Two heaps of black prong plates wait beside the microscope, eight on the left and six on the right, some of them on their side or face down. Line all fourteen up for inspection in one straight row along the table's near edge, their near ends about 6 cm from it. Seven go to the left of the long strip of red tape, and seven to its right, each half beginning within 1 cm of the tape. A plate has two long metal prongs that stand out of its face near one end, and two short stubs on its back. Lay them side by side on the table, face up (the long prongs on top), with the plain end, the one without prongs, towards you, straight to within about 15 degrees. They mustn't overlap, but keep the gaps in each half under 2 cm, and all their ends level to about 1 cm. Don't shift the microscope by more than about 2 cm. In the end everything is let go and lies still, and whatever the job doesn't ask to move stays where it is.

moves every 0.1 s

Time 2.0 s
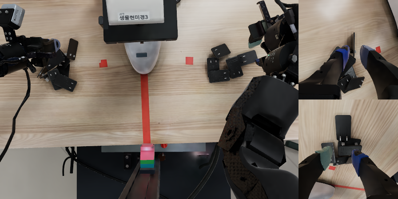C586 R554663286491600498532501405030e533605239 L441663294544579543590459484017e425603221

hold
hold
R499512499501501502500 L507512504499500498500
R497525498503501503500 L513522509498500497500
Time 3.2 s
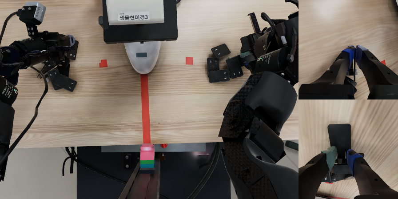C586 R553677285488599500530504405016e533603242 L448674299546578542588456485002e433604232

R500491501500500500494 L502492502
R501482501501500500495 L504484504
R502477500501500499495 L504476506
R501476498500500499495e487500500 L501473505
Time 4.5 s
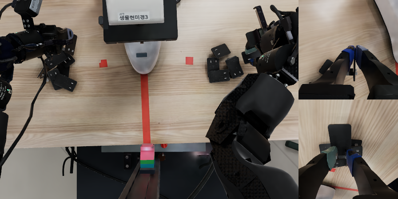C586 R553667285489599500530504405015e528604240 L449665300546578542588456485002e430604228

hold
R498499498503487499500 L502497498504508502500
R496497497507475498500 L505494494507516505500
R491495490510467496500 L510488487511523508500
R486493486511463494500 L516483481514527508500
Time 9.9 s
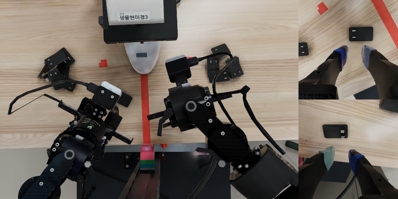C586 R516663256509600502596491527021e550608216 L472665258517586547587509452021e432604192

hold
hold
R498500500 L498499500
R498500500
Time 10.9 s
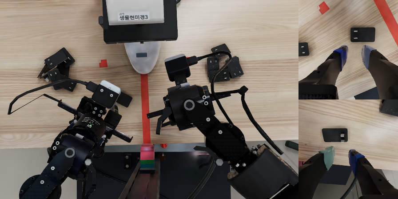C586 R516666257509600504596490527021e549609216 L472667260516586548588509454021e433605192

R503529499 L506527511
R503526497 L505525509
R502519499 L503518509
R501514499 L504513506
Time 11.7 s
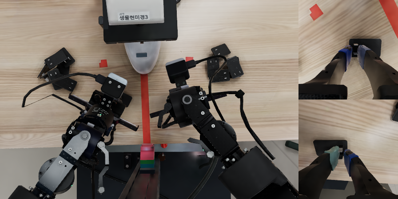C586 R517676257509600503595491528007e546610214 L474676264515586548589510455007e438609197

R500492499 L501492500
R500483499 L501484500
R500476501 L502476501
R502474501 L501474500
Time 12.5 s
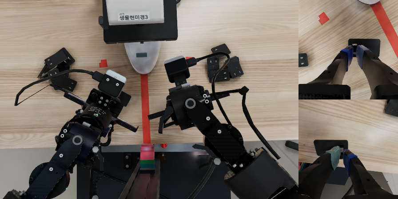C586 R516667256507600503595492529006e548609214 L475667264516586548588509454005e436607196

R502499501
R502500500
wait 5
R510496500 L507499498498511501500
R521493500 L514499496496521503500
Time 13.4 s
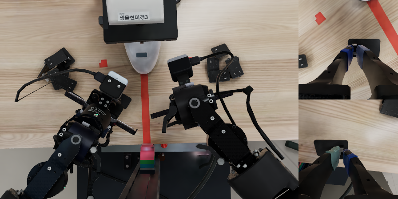C586 R519666257507600504595492529006e550608213 L476667263519588544583509446005e434607198

R535490499 L526498495497530503500
R542489497 L535498493497536501500
R543488497 L537502491497538500500
R540489497 L535505491499537500500
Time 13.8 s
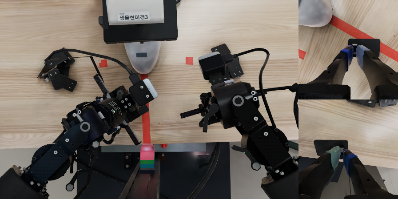C586 R534661257507600503596492528006e560604211 L490667259537589526546507411005e433608208

R530492498 L532509491501534497500
R524494498e520485498 L530511493502532495500
R511497498e514489502 L516517496502523498500
R506499500 L508519498502515499500
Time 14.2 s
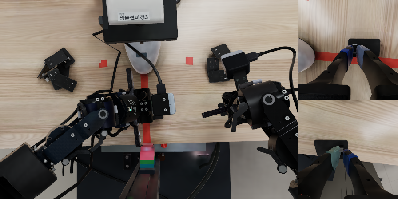C586 R543659257509600503596491528006e567599210 L500671257550586512510508401005e435609217

L501518498500507500500
R498501500 L500514499
L500508501e500498509
R498501500e503497503 L500503501e498498508
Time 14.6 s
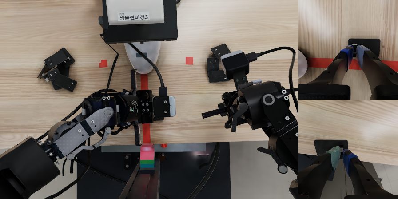C586 R542659257508600503596491528006e567599210 L501675256551585509506508400005e436609220

Re503497503
L499501500
L500501500
hold
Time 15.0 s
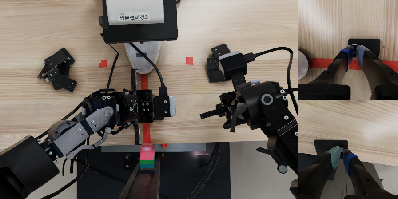C586 R541659257508600503595492529006e567599210 L501675256551586509505508400005e435609220

hold
hold
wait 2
L499502500500500500514
L499503500500500500514
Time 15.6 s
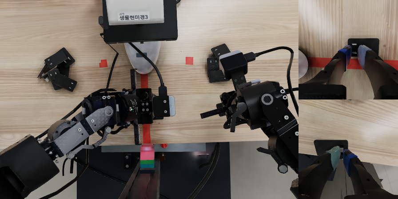C586 R542659257508600503595492529006e567598210 L500676256551586509505508400014e435608220

L494492500502501503508
L489480500504502506500
L475477503509505516500
L460482507513508527500e484491507
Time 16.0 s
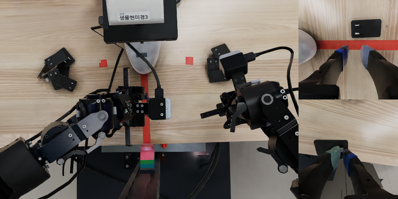C586 R542659257508600503595492529006e567598210 L491671257533593514499516401018e431607220

L454488510514509530500e486490511
L453491512513510530500
L450494512511510531525
L450496512510510531525
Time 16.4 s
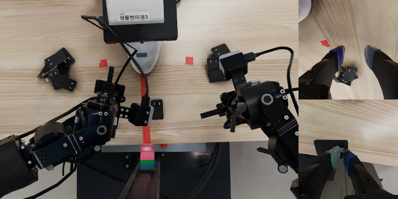C586 R542659257508600503595492529006e567598210 L469668261491596528476525406035e428604223

L451498511509509532513
L452500510507508534500
L465501508505507529500
L479500505503506523500
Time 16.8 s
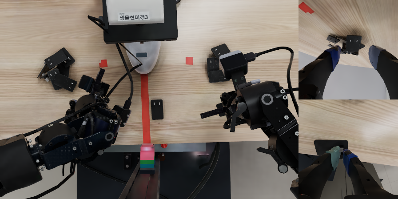C586 R542659257508600503595492529006e567598210 L451668264455581538457517411042e429605224

L491500502502503512500
L498501501501501504500e504503496
hold
hold
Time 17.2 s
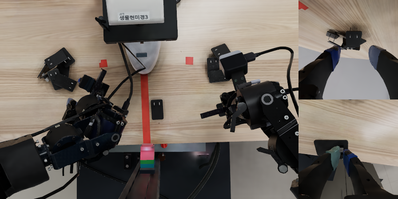C586 R542659257508600503595492529006e567598210 L450668265449577540454515412042e431606224

hold
hold
L496509504
L491517509
L487518510
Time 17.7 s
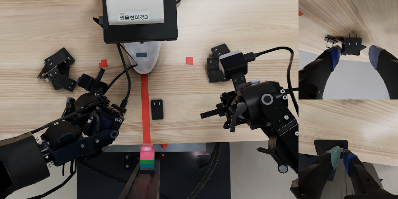C586 R542659257508600503595492529006e567598210 L447673266450577539454514412042e432606225

L489515510
L492511507e503502497
L494508506e503503495
L497505501499500499495
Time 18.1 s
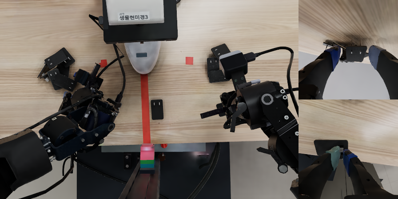C586 R542659257508600503595492529006e567598210 L445677269450577540454515413041e433606225

L499502499499500500495
L500500500500500500485
L500500500500500500487
L499491500500500500493
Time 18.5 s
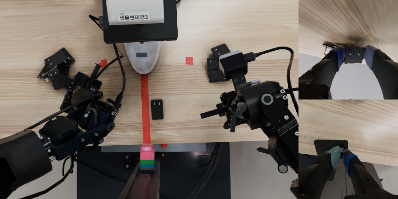C586 R542659257508600503595492529006e567598210 L445676269450577540453514413029e432606225

L499482500
L501477500
L502475500
L503485500500500499506
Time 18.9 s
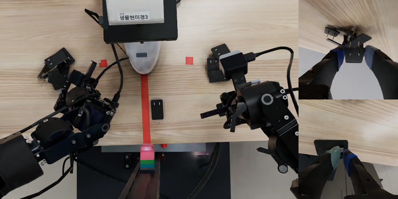C586 R542659257508600503595492529006e567598210 L444668269449576540453514413029e429605223

L502495500
hold
hold
hold
hold
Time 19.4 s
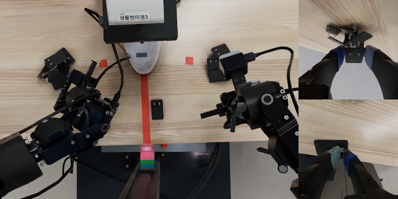C586 R542659257508600503595492529006e567598211 L445667269450577540453515413029e428604223

hold
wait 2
R491502500499486501500 L489495496501506494500
R481504501498473503500 L478490492501511489500
R467507503498463503500 L463489485497514488500
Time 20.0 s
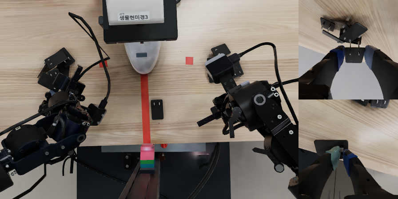C586 R537660257506600503585494552006e567599213 L438666267462582544447520417029e418597221

R458509505499459503500 L461492481492515485500
R450511506500457505500 L458499482482512487500
R450513507500458504500 L461506485474510488500
R454515506501460503500 L469513491474508489500
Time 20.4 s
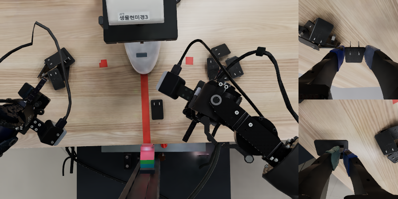C586 R519666257499600503541497591006e561602221 L425667258491597522437511424029e405579218

R456516506502461504500 L467517493474506493500e502501508
R468519503502468503500 L479520496482504495500e507513507
R479521502501475501500 L489520500491500496500
R491519500500487500500 L496518498495501498500
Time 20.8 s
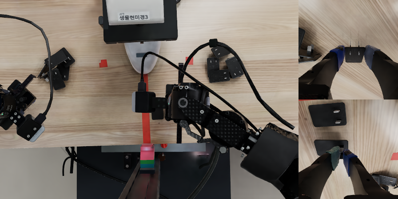C586 R508673258494600504501496600006e555604227 L419674255500600500433500426029e406581221

R496514500500496500500e497498510 L496513500
R499507500e500497508 L499507501
R500502501 L500503500e502506496
Le501504496
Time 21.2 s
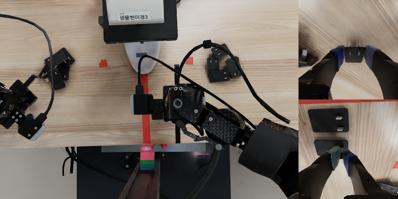C586 R507676258494600503498497600006e554604229 L418676256499600500432499427029e407584222

hold
hold
hold
hold
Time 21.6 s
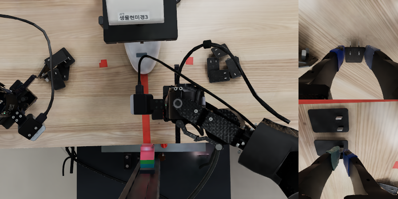C586 R507676258494600503498497600006e554604229 L418677256499600500432499427029e408584222

hold
hold
R500501501500500500514 L500501500500500500514
R500502501500500500514 L500502500500500500512
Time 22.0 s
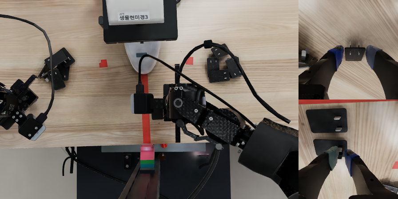C586 R508676258494600504499496600014e555604229 L418677256499600500432499426037e407584221

R501494499500500500508 L500492500501496501507
R500486498 L500481501502493501500
R507479501502498500500 L502479500508480504500
R517477505504496498500e521486503 L502482500512467507500
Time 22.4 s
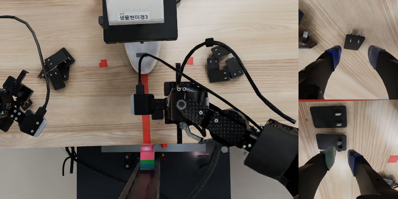C586 R509671258493600506497494600019e558602229 L417671256492599507452502413040e406582217

R530480510506495498500e528480502 L506486494513463505500
R539482515508494497500 L505486496515463505500
R546487516508495496525 L505488495517464503500
R545489516508495497525 L507490496519464501500e501503486
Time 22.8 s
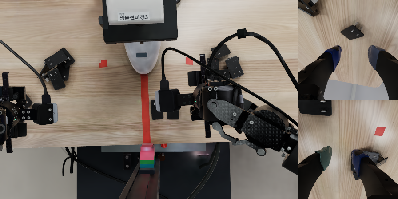C586 R523666264494599516490484598036e569594229 L418666255477595521504523403040e407584208

R543491515507495496513 L507492494519464499500e503505487
R541492514507495496500 L506494495520465499500
R530494511506495497500 L507497494522465497500
R524497507505497497500 L507498495523466495500
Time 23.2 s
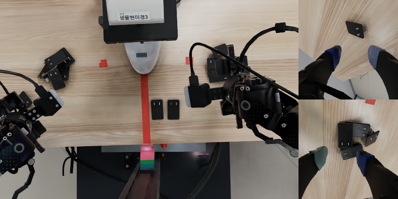C586 R536663271496597526483474595043e576587227 L420664254464586535550550429040e410588202

R511498503502498499500 L505500494524467494500
R506500500 L505502495526468493500
L504505494527469492500
L502507493527470492500e541522463
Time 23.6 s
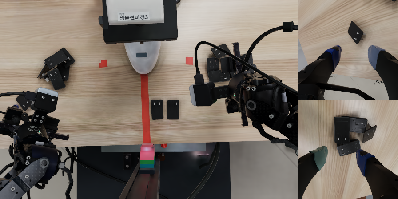C586 R538663272496596527482472594043e576585226 L423664255453574549577561483040e421596193

L501508493528471490500e565524452
L499511489528471489500
L496512487529472489500
L498513489530474487500
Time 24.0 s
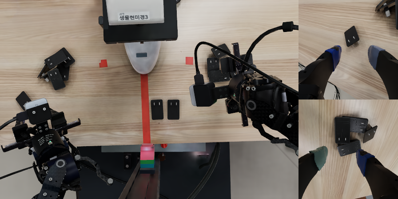C586 R538663272496596527481473594043e576585226 L424667254443556560582542539040e447603181

L498513490530477487500
L498512492530479486500e540507511
L498509495525484488500e526506513
L498506496520488491500
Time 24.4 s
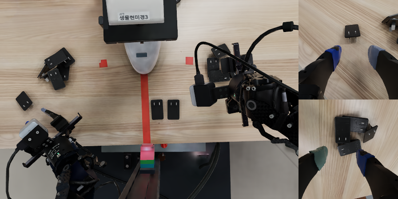C586 R538663272496596527481473594043e577585226 L424670252435541564572505569040e461606184

L498503499510494496500
L499502499
hold
hold
R499512503 L491505509
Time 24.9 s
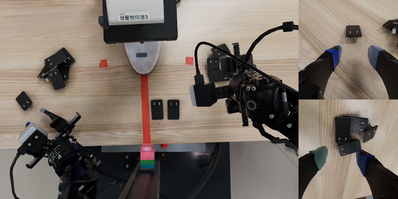C586 R539664272497596527481473594043e576586226 L424671252434539564569500572040e462607187

R499525507 L482511517500498499500
R497529506 L479511520
R495526506 L482510518
R496520505 L487508512e484506516
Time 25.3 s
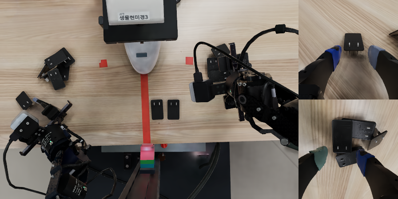C586 R539673274498596527481473595043e572590228 L417675259433540563568499573040e458610194

R496515504 L489506509e485504512
R497508502500501501494 L495503506
R497503501500501501494 L499501503
R497500501500500501484 L500500501500500501485
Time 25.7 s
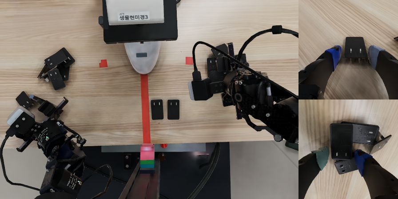C586 R539676275498596527482473595035e571592229 L415676260433540563568499573037e455611196

R497500501500500501487 L500499500500500500485
R497491500500500501493 L500491501500500500491
R497483500 L500483501e491495484
R498476500 L500475501e489493480
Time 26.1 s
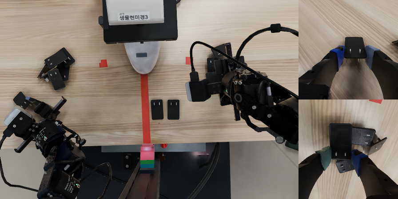C586 R537672274496597525482474595029e572591229 L415672260432540562567500574029e453610193

R502473502 L501473501
R502483502501500500506 L501483500501501500507
R502493502 L501493501
R502498500
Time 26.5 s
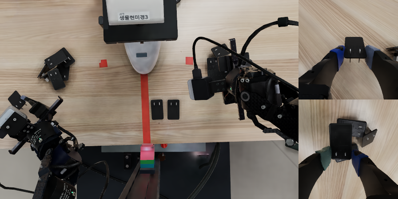C586 R538667275496596526482474595029e574588228 L415667260433540562568499574029e452608188

hold
hold
hold
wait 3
R498500491497506500500 L502500498489503497500
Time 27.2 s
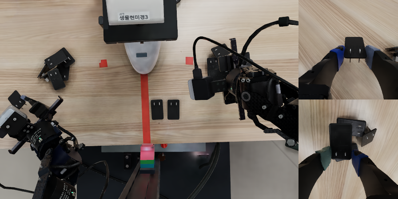C586 R538667274497597526484474595029e574588228 L415667260434543561568501573029e450608188

R496500483494511501500 L504500496478506494500
R491502473493513502500 L507495495473512492500
R491504467492515501500 L512495493469516489500e467487493
R491506466492514501500 L512495492467515488500e466490505
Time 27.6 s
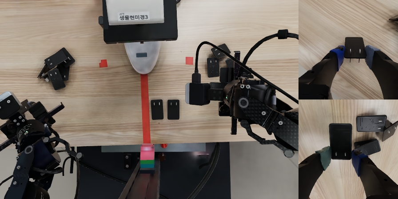C586 R538667264502599516503484599029e574589225 L419669255453577544581519555029e438603185

R490507470493513501500 L511495494467513488500
R491510476494512500500 L509495497468513488500
R492513480495510500500 L508496498467512488500
R494515488497506501500 L507498498466510487500e490507544
